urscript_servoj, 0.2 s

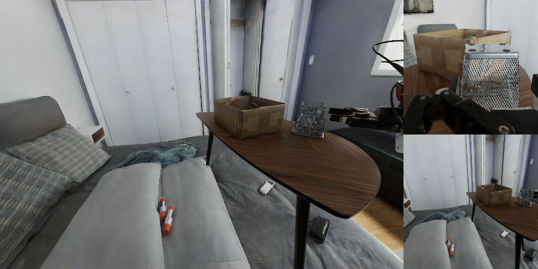R joints -10 14 -37 -144 100 83 27, 498 -141 80, 79 61 0, 61 -79 -1, 88. Camera 130 441 257, 87 -27 -41, -31 -95 -4
servoj([-0.1768, 0.2418, -0.6446, -2.5048, 1.7416, 1.4496, 0.4666])
rq_move(1)

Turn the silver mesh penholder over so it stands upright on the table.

servoj([-0.1226, 0.2296, -0.5970, -2.4899, 1.8156, 1.5137, 0.4836])
